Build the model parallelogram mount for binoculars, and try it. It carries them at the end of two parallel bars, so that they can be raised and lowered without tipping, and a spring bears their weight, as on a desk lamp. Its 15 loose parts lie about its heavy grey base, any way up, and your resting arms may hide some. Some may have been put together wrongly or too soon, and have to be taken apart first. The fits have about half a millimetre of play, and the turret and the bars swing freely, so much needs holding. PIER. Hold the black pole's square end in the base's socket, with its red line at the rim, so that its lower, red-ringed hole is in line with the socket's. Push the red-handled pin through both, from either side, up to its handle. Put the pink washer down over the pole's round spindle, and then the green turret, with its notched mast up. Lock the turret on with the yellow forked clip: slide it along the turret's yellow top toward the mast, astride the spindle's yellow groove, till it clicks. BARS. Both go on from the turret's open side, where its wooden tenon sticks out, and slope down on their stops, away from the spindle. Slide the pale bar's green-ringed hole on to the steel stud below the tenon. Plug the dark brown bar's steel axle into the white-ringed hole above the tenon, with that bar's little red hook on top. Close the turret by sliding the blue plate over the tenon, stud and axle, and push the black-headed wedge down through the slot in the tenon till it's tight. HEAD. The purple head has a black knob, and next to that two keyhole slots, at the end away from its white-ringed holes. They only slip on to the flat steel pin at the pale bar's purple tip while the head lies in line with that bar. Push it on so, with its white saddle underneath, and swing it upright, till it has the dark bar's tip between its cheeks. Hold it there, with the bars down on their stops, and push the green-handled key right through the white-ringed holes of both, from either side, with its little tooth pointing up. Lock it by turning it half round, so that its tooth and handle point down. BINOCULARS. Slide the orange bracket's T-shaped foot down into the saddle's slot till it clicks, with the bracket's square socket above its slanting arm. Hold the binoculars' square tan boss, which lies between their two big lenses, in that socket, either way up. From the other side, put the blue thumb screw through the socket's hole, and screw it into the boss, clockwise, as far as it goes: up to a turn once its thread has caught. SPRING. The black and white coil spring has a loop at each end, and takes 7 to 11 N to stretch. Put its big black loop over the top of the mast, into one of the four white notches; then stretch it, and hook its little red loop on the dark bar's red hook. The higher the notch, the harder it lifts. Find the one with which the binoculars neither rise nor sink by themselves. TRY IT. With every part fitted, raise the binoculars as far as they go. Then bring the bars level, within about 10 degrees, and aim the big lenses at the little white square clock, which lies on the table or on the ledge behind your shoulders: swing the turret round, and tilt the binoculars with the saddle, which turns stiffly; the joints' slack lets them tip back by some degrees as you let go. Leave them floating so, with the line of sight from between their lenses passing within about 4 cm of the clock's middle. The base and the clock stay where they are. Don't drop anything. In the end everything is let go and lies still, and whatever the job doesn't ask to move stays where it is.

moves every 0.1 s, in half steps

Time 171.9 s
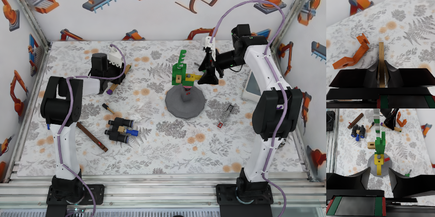C561 R535690394415551509511500599059 L455735431540551576589500454015

L498502499499500502485
L498502499500502500485
L500502497500502500485
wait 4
R483512500500498497500 L501490498
R470524501 L501480498
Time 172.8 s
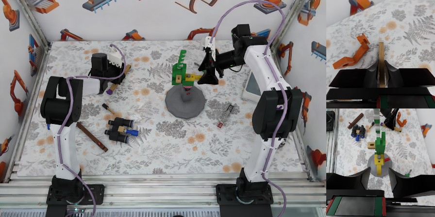C561 R535691394415551509510501599059 L455735431540551576589500454015

R470524501 L501480498
R469524505501498498500 L501472498
R475520512 L501466498
R475520512504500498500 L501462498
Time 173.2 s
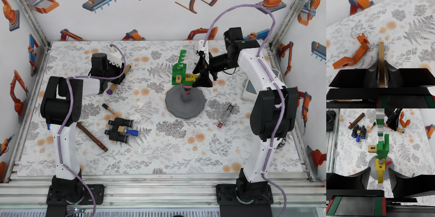C561 R530694393414551506508502600059 L455735431540551576589500454015

R478520511 L500458497
R480516511 L501458498
R485516511 L501458498
R488516511 L500458500
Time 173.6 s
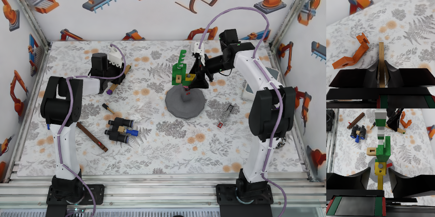C561 R527696393414551506508501600059 L455735430539552576589500454015

R486514510 L500458500
R486516510 L500458500
R487518508 L502460501
R490514508 L501464508507500500490
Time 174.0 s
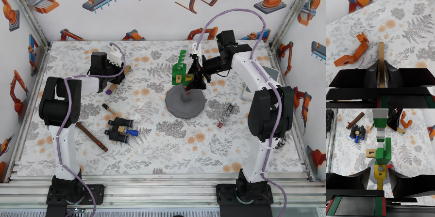C561 R525698393414551506508501600059 L455733429539554575589499454015

R494510508 L502470511507500500490
R497508508 L500484510
R497508508 L499494504
R498508506
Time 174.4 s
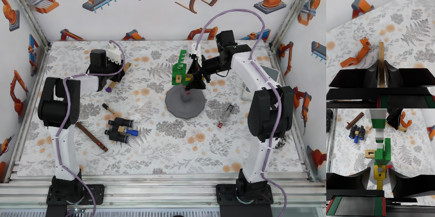C561 R525698394414551507508500600059 L455730430540552576589500454015

R498508506
R499506504
R498506503
R499506502
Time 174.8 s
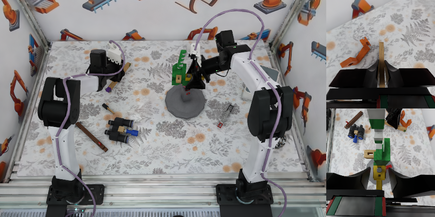C561 R525698394415552507509500600059 L455730430540552576589500454015

R499504502
R499504502
R500504500
R500504500
R500504500
R500504500
R500504500
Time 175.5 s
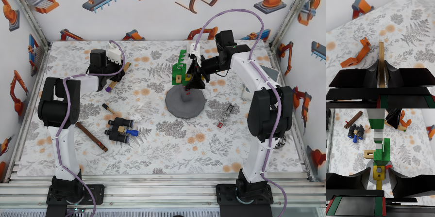C561 R525698394415552508509499600059 L455729430540552576589500454015

hold
hold
hold
hold
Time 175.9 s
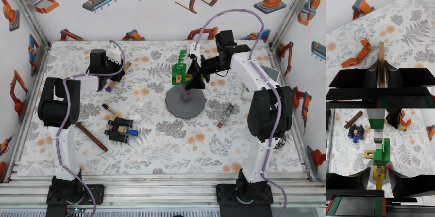C561 R525698394415552508509499600060 L455729431540551576589501454015

R500504500500498500460
R500504500500498500460 L500504497
R500504500500498500460
R500504500498500499466
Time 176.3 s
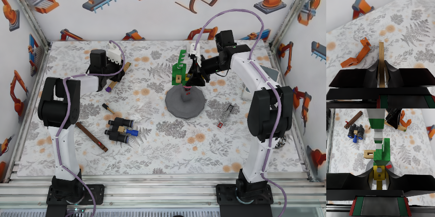C561 R525698394415552508509500600035 L455729430540551576589500454015

R500502500500500500466
R500502500500500500466
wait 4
L510482478502514494490
L521466456504528491490
L533450435508542486490
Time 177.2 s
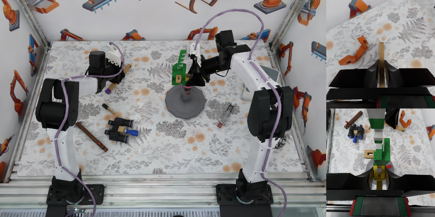C561 R525698394415552508509500600035 L457728426544551574586499449015

L542438429511550481490
L545442424509554480490
L551450421509556480490
L542470439506544485490
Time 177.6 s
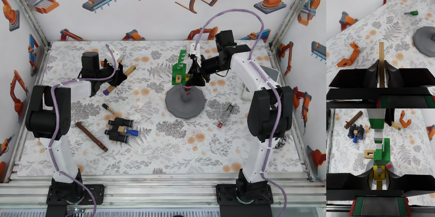C561 R525698394415552508509500600035 L462718416563543565573497432015

L544476433504544483490
L544476426504546483490
L536480438503540485490
L541474434504542483490
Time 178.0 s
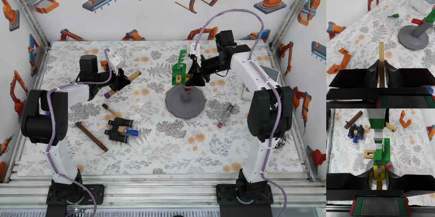C561 R525698394415552508509500600035 L467715408575537555560496420015

L546474427504546483490
L538484431500540486490
L546482427501542484490
L553484417500546483490
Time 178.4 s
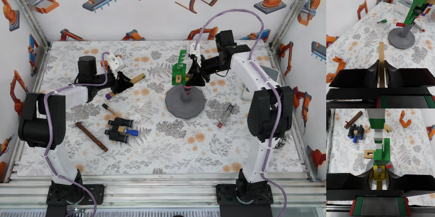C561 R525698394415552508509500600035 L471711400584530544547497412015

L548490424498540486490
L558488421500544486490
L564486415501548484490
L555492424499542484490
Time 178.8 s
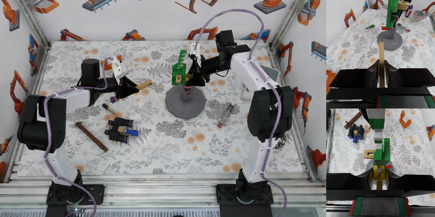C561 R525698394415552508509499600035 L478708391592525530531498405015

L563490427499544484490
L569488429500544483490
L565488438500542486490
L573486456500540486490
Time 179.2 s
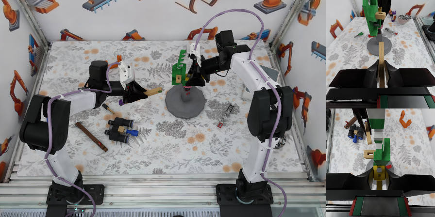C561 R525698394415552508509499600035 L488706383597519514515500401015

L573490473498534489490
L574490488498532489490
L565498494494528491490
L549506500490522493490
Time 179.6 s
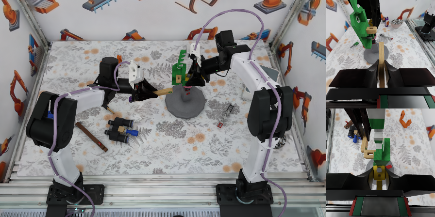C561 R525698394415552508509499600035 L498702382599514503503505400015

L537510506486516495490
L531512507485512497490
L528514505484512499490
L528516502484512499490
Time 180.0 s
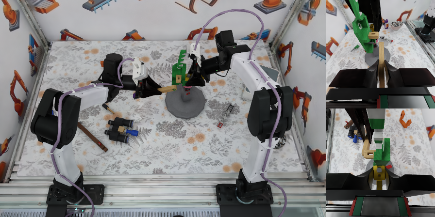C561 R525698394415552508509499600035 L501700384599513501500507400015

L527518504484512499490
L525522503481510499490
L523524502481510499490
L520522499483510500490
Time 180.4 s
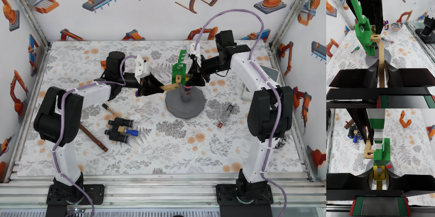C561 R525698394415552508509499600035 L504699386599512500499507400015

L517522497483510500490
L515524496484510501490
L513528492482510502490
L511530491482510502490
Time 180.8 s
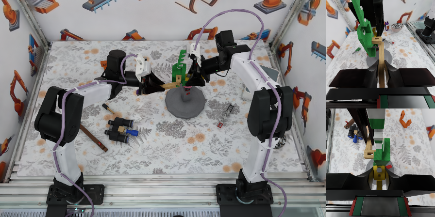C561 R525698394415552508509499600035 L504698387599512500499508400015

L511532491482510502490
L508530489482508502490
L505520489484506501490
L501506491492504501490
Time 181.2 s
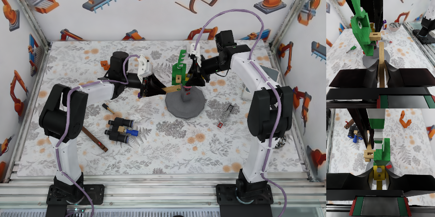C561 R525698394415552508509499600035 L506702386599512496496500400015

L500498497
hold
hold
hold
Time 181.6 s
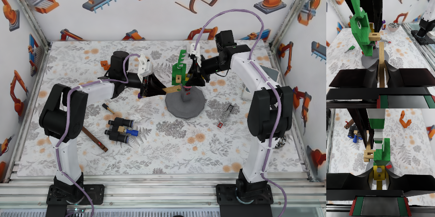C561 R525698394415552508509499600035 L506702385599512495495498400015

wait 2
L499500509502500497490
L498498513503500495490
L499498516502500494490
L498494520503500492490
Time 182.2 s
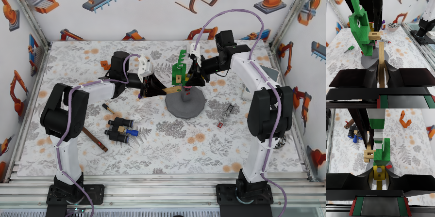C561 R525698394415552508509499600035 L506703385599512493494498400015

L497490522504500491490
L494488523506500492490
L493490520505498493490
L493490517506498495490
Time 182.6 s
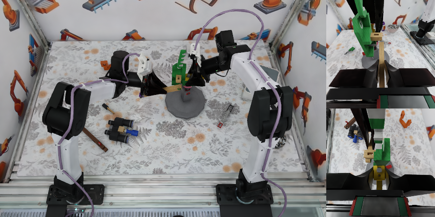C561 R525698394415552508509499600035 L506702387599509492492498400015

L494492513505498496490
L494494513
L494496513
L494498513
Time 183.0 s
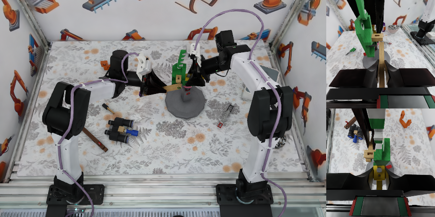C561 R525698394415552508509499600035 L506701387599508493493500400015

L496498509
L499498504
hold
hold
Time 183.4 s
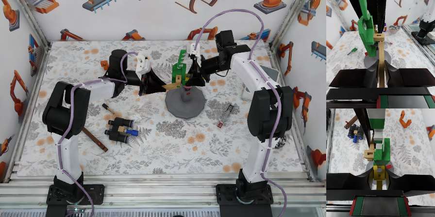C561 R525698394415552508509499600035 L505701388599508493493501400015

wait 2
L499502502497498500490
L497502505
L497504505
L498504503
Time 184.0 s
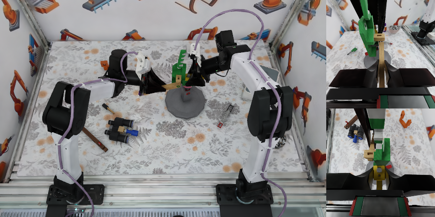C561 R525698394415552508509499600035 L505701389600508494494500400015

L496504502
L496502502
L496502502
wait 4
L501502506
L502502511
L501502513
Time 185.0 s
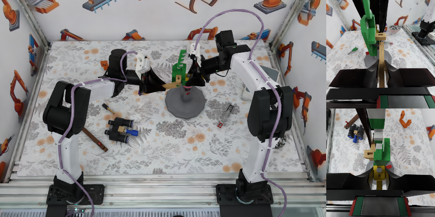C561 R525698394415552508509499600035 L505701390600507494494500400015

L501502508
hold
hold
hold
L501502506
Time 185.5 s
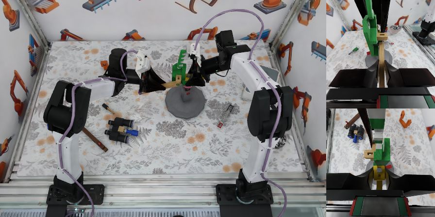C561 R525698394415552508509499600035 L505701391600507494494500400016

L500502510
L500502514
L500502514
L498502513497498500490
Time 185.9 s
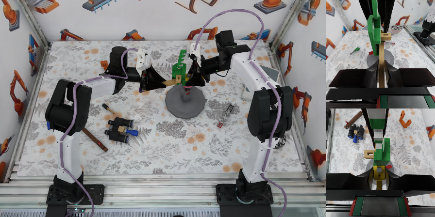C561 R525698394415552508509499600035 L505701393600507495495500400016

L499502512
L498502513
L499502516
L499502512
